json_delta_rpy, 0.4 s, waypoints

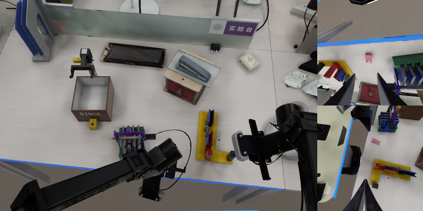R 217 -229 175, -3 63 -78, 100 6 1, 0. L 212 -7 94, 25 -20 -95, 26 96 -14, 43. Camera 1 0 953, 44 0 -90, -1 -100 -1

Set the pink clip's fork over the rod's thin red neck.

{"right": {"position": {"x": -2.4, "y": -1.4, "z": -1.0}, "rotation": {"roll": -0.3, "pitch": 1.0, "yaw": -0.5}}, "left": {"position": {"x": 11.4, "y": 0.1, "z": -21.6}, "rotation": {"roll": 4.8, "pitch": -6.0, "yaw": -1.0}}}
